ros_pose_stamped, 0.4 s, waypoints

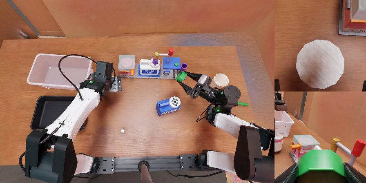R 348 -164 209, 61 79 2, 76 -60 25, 45. L 381 176 111, 50 1 -87, -2 -100 -2, 85. Camera 68 36 801, 35 0 -94, -3 -100 -1
right_pose: {position: {x: 0.3479, y: -0.1636, z: 0.2093}, orientation: {x: -0.584, y: -0.386, z: -0.676, w: 0.229}}
right_gripper: {position: 0.0455}
left_pose: {position: {x: 0.3810, y: 0.1758, z: 0.1106}, orientation: {x: -0.966, y: 0.010, z: -0.259, w: 0.006}}
left_gripper: {position: 0.0854}

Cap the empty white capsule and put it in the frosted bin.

right_pose: {position: {x: 0.3479, y: -0.1636, z: 0.2093}, orientation: {x: -0.585, y: -0.386, z: -0.676, w: 0.229}}
right_gripper: {position: 0.0000}
left_pose: {position: {x: 0.3998, y: 0.1762, z: 0.0649}, orientation: {x: -0.968, y: 0.057, z: -0.244, w: -0.021}}
left_gripper: {position: 0.0865}
